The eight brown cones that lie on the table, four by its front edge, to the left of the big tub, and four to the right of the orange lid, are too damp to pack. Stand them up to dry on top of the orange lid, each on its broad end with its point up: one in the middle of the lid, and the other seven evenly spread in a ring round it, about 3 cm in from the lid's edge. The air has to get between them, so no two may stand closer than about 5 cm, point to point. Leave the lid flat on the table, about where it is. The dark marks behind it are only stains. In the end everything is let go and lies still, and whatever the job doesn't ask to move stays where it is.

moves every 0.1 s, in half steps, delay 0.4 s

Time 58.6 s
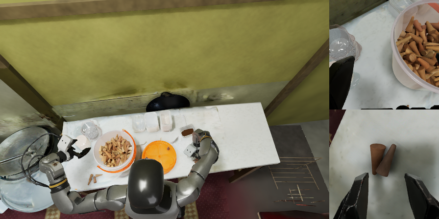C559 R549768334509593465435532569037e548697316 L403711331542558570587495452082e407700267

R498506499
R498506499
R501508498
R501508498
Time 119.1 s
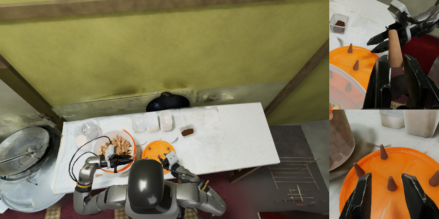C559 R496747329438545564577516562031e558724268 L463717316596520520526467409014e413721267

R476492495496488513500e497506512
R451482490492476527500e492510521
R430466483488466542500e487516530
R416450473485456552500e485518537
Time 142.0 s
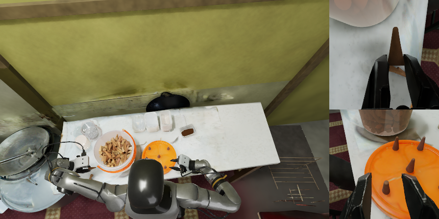C559 R507744317412545516519502598031e569706271 L405739310548587514526501403016e413678283

L495500490
L495498496
L496498499
L496498501
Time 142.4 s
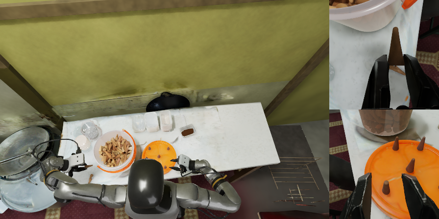C559 R507744317412545516519502598031e569706271 L404730309549586515529501404016e414673278

hold
hold
hold
hold
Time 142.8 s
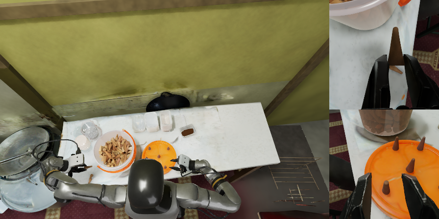C559 R507744317412545516519502598031e569706271 L404730308549586514529499404016e414673278

hold
L490496505505496504500e501500498
L465488521516482511500e498502491
L428476539528464519500e494508484
L395462550539446524500e490514478
L371450549545434526500e487518480
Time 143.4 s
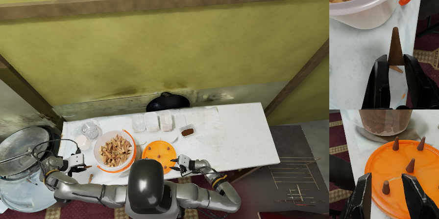C559 R507744317412545516519502598031e569706271 L404730308548587514529499404016e414673277

L363440539545430526500e489520482
L370440522541434523500e489520486
L391448509535446517500e492516491
L425468499522462511500e495512496
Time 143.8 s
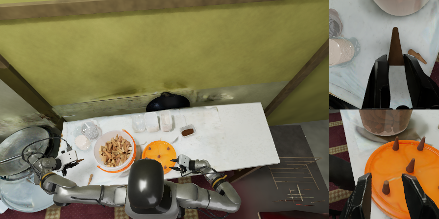C559 R507744317412545516519502598031e569706271 L394726314536587534543517412016e413674275

L461482497511480505500e498506499
L484490497505492504500
L492492500
L496494501
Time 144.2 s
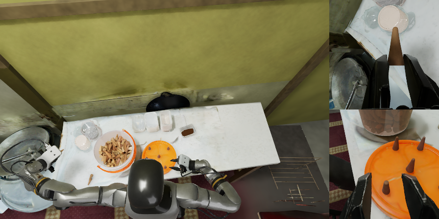C559 R507744317412545516519502598031e569706271 L371715321504575566569546444016e411678272

L498494501
L498494501
L498494499
L500496500
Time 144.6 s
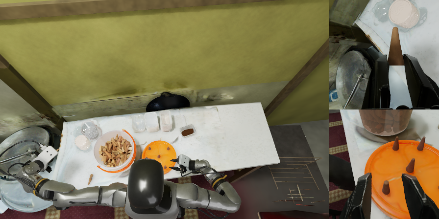C559 R507744317412545516519502598031e569706271 L368714320499574568571548449016e411678272

hold
hold
hold
hold
